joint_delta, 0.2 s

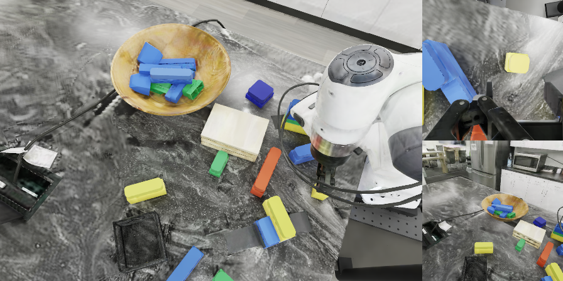R joints 14 -45 15 -164 16 107 12, 204 142 106, -22 -1 -97, -7 100 1, 63. Camera 385 428 697, 13 -43 -89, -95 -31 1

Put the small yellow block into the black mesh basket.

R501504515488529500553499
